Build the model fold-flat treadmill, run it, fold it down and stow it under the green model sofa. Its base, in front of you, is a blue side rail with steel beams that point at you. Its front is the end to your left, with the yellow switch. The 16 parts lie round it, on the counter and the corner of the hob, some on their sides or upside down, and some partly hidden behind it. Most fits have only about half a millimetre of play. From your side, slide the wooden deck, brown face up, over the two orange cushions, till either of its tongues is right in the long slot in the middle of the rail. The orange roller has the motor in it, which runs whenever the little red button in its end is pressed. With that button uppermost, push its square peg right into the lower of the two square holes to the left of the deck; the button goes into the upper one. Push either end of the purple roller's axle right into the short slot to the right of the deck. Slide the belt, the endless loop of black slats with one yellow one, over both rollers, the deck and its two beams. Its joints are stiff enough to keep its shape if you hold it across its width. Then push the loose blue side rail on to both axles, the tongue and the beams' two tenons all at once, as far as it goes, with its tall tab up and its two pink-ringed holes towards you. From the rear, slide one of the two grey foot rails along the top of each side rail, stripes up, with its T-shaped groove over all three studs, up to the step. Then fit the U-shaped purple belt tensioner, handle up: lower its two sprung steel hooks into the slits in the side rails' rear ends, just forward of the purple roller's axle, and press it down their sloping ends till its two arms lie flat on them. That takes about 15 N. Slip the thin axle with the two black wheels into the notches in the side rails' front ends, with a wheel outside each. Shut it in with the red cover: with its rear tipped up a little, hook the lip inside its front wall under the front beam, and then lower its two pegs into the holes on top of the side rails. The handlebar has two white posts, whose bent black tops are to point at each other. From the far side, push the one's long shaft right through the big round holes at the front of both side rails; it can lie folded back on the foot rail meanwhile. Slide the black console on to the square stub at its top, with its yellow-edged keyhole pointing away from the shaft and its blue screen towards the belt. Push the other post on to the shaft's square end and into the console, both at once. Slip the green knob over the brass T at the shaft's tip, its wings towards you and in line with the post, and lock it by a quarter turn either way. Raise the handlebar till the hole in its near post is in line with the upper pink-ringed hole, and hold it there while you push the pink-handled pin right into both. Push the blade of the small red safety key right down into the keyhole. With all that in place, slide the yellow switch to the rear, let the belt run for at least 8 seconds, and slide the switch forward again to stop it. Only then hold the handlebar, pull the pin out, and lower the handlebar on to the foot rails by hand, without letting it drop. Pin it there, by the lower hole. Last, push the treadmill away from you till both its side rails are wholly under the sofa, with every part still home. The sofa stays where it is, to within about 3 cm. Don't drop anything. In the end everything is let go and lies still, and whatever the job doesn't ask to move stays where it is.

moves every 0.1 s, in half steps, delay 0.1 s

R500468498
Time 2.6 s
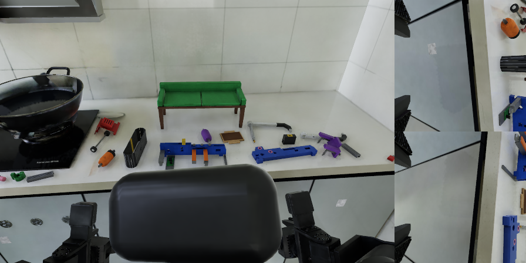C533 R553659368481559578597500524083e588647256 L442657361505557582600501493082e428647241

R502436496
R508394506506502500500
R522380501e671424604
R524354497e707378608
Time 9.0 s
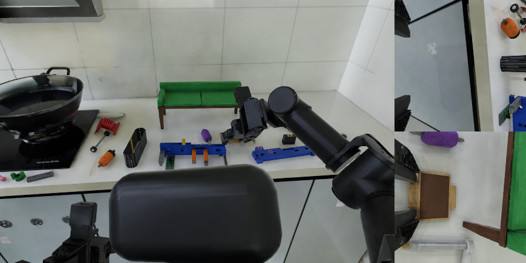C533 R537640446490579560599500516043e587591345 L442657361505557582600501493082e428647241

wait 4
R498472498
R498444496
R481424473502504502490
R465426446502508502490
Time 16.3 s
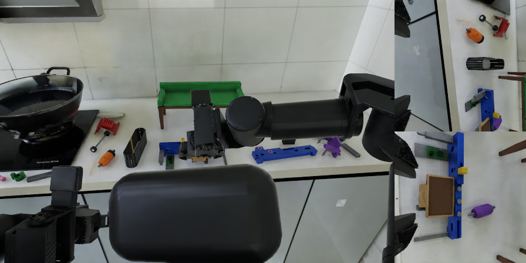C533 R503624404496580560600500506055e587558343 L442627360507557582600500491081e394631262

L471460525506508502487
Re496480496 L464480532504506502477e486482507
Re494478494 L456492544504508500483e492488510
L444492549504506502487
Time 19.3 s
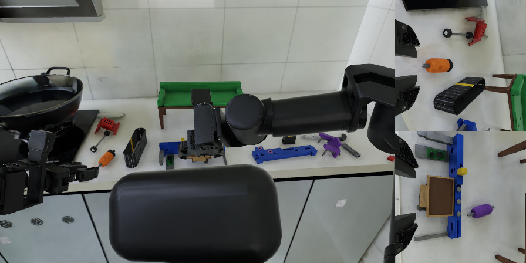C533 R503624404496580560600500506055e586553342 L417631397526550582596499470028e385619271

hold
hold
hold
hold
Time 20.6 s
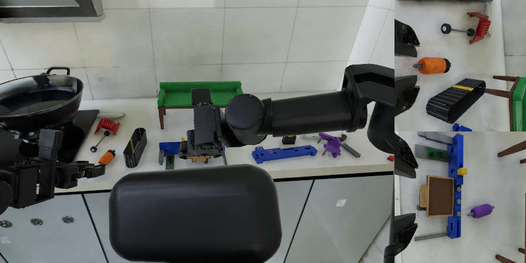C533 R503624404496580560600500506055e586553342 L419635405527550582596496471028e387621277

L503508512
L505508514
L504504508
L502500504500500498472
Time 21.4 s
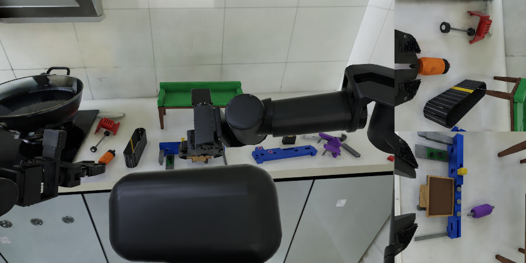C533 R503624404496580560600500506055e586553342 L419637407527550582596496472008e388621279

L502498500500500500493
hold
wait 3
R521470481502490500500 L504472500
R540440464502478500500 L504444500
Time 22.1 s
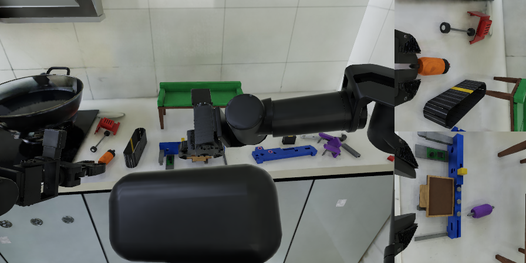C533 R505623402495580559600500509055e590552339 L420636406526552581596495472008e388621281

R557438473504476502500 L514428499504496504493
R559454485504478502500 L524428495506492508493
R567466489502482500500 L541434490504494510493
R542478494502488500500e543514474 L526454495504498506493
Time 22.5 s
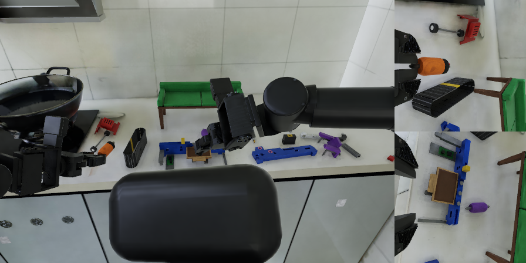C533 R517613398484579559597501525055e604551331 L423624405519552583597501477008e390620287

R544482500502490500500e541520474 L538464496504498504493e495482518
R556484497500486500500 L549476488502492508493e495482520
R572476501502486502500 L567472481502494510493
R546480504502490502500 L547482488502498506493
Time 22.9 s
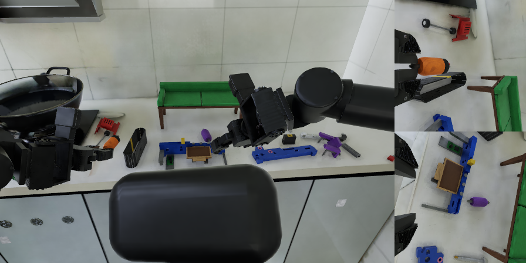C533 R527610397478579558594501535055e613554324 L432618403512552585598506482008e391618292

R548482504502492500500 L551488488502500506493e497484518
R560482503502488500500 L555492487502494508493e501482522
R576476508502488500500 L575492482500496510493
R548482506502492500500 L551496488500498506493
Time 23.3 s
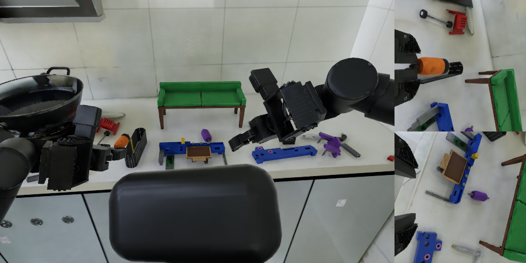C533 R539607397473579556590501543055e620556317 L442616400506552585598512486008e393617298

R548482506502492502500e521520479 L553498491502498504493
R560482503502486502500e525524475 L557500489502494506493
R578480508502486502500 L581504482500498506493
R548484504502492500500 L553502489e505482524
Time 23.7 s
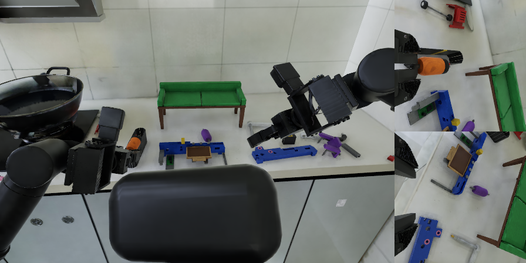C533 R550604397467578554586501552055e625559312 L453616398500551586598516490008e397618304

R550482502502496500500 L551506490502498506493e503478524
R560480499502490500500 L551508490502494510493
R576474504502492502500 L575514486500496508493
R546480502 L553508491
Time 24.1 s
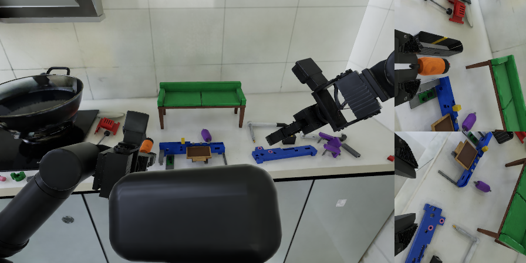C533 R561601397464577552582500557055e627561308 L465618396496552586598519493008e400612311

R518488501 L540512494502496510493
R504496500 L554520497501492512493e493350558
R504498500 L566524493503494516493e522312573
R504498500 L560532501503490518493e564298579
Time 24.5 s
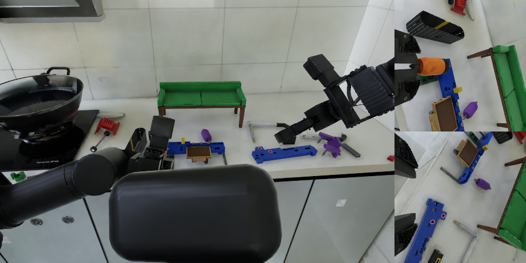C533 R563600397463577552582501557055e628562306 L476621395491551586597523496008e402591321

R504498502 L554538507503488518493e600310577
R504498502 L539538514505488520493e617344562
L517524515505492518493e592402537
L509520516504496510493
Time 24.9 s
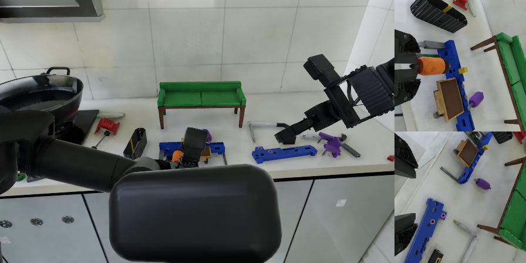C533 R563600397463577552582501557055e628562306 L486627396482549585595532502008e416566332

L507520518
L509524514500498502493e535490512
L509520512e538482510
L505512512502498504493
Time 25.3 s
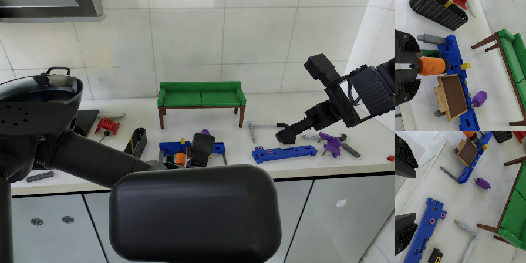C533 R563599398463577553582501557055e628562306 L488632398480548585594534503008e423563334

L500506508
L500506506
L500506510e518480501
L501508512e522476501
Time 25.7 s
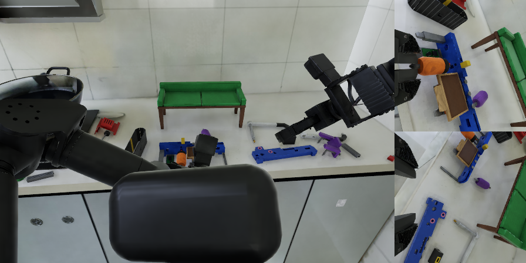C533 R563599398463577553582501557055e628562306 L488633400479548585594534504008e426561335

L499504514
L499504512
Re500490496 L500502506
Re500490496 L500502502
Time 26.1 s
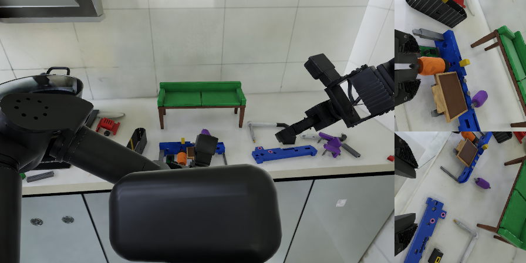C533 R564599398463577552582501557055e628561306 L488633402478547585594535505008e429559335

hold
R498502498
R496502498
hold
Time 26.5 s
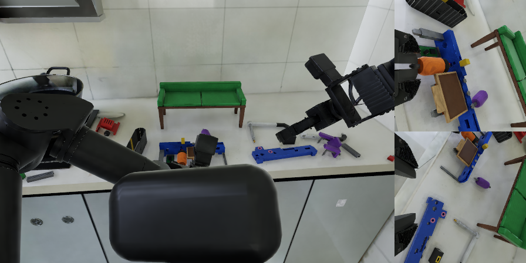C533 R564599397463577553583501556055e628561305 L488634402478547585594535505008e429559335

hold
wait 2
L500504502500496500493
L500506502500492498493
L502504506
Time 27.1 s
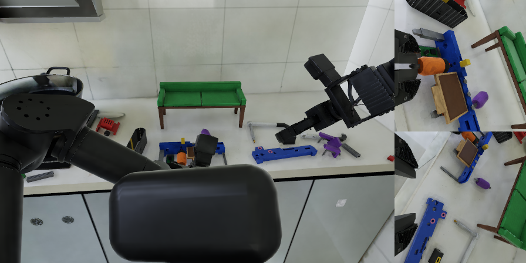C533 R563600397463577552582501557055e628561305 L488635402476547585594535507008e430559336

L502500510e514486499
L499496512e514480499
L497494514
L497494516
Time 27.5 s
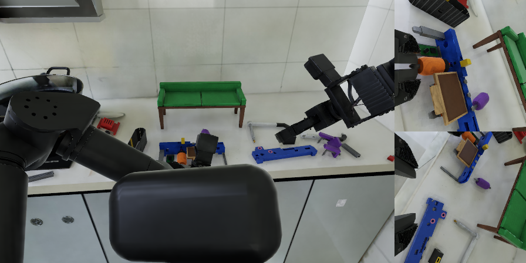C533 R563600397463577552582501557055e628561305 L488635404476548584594534507008e432558336

L497496516
L497496516
L497496516
L497496514
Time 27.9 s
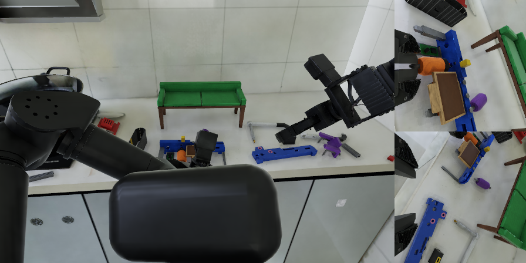C533 R563600397463577552582501557055e628561305 L488635407476548584594534507008e432558336

L498496510e508490498
L498496504e508490498
L498494502
L500496502
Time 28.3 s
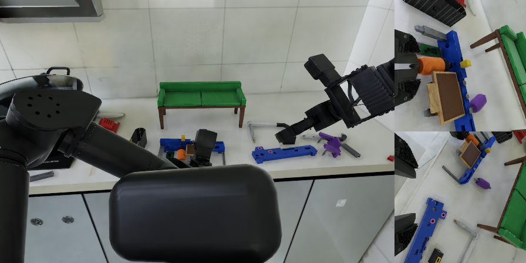C533 R563600397463577552582501557055e628561305 L487635408476548584594534508008e433557336

L500496502
L500496502
L500496502
L500496502
L500496502
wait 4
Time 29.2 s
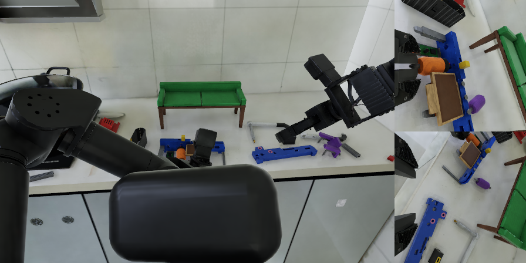C533 R563600397463577552582501557055e628561305 L487634408476548584594534508008e432556335

hold
L498500494500506502493
L497502488500510502493
L494502490500508500493
L494504490500508500493
L495502488500510500493
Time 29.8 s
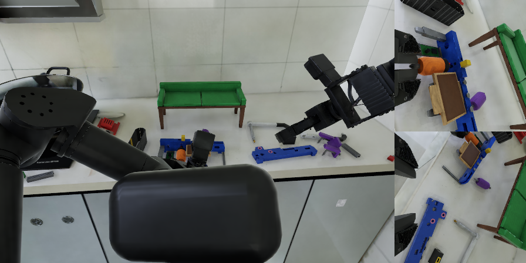C533 R563600397463577552582501557055e628561305 L487634407480547586594534503008e430556335

L494502490500506500493
L496502498
L500502502
hold
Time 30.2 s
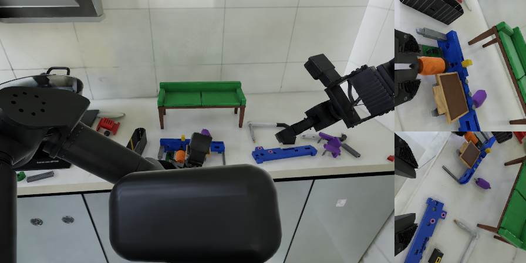C533 R563600397463577552582501557055e628561305 L486635406483547587594534500008e428555334

hold
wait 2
L502502502500498502492
L502502502498496502492
L502502506
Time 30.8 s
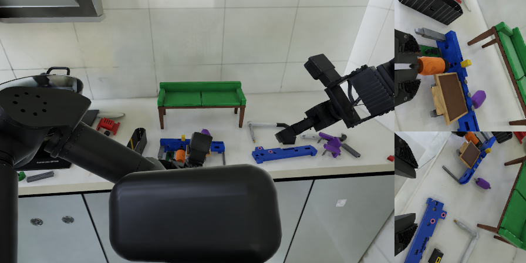C533 R563600397463577552582501557055e628561305 L486635406481547586594535501008e429555334

L502500510
L502500510
L502500510
L501500512
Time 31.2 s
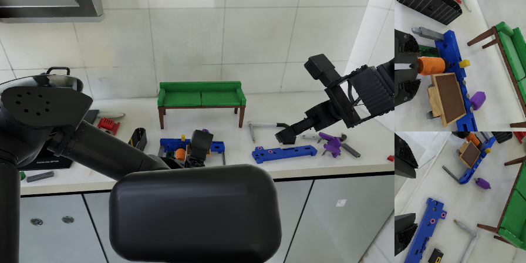C533 R563600397463577552582501557055e628561305 L486634409481547586594535501008e430555334

L500502510
L500502510
L499502512
L499502512
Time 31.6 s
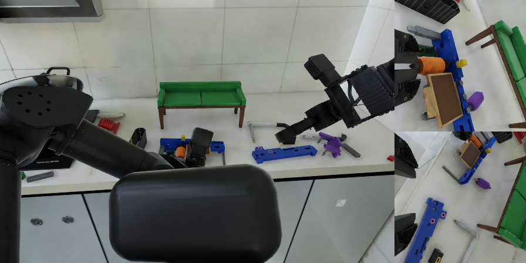C533 R563600397463577552582501557055e628561305 L486634411481547586594535501008e430555335

L500502506
hold
hold
hold
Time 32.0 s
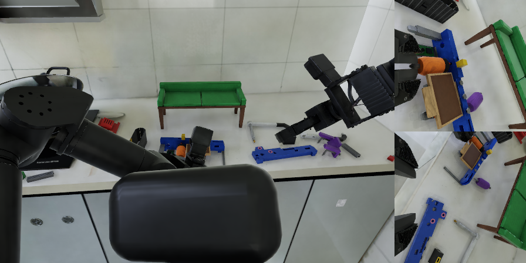C533 R563600397463577552582501557055e628561305 L486634412481547586594535501008e430555335

L498500498
L498498498
L500498504
L500498510
L497498514500502500492
L498498508
L498498504
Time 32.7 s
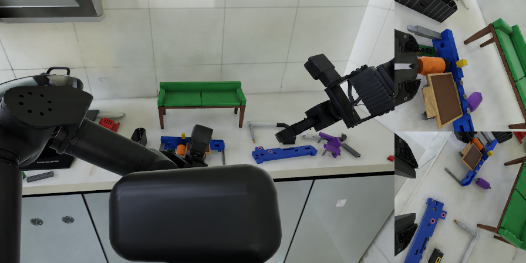C533 R563600397463577552582501557055e628561305 L486634413482548586594535501008e431555335

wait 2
L498496502
L498492502
L498494506
L497494512
